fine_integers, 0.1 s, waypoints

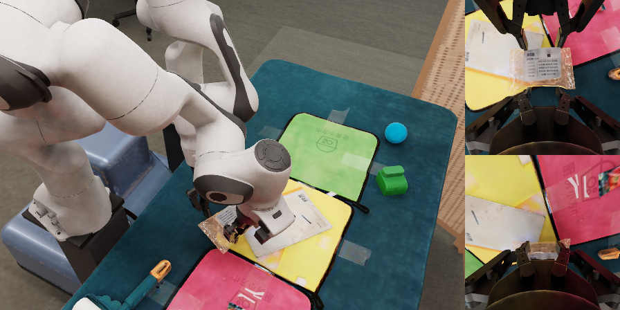R 409 -120 57, -19 8 -98, -37 -93 -1, 59. L 312 -83 44, 29 -11 -95, -39 -92 -1, 55. Camera 653 -623 904, -34 61 -72, 87 48 0
40916,-11997,5747,-30235,5859,3162,5926,31214,-8287,4380,29896,-6031,4755,5534

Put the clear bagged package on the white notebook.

40932,-9651,4505,-30061,5948,4270,5963,34234,-7028,6073,29735,-5883,4924,5500
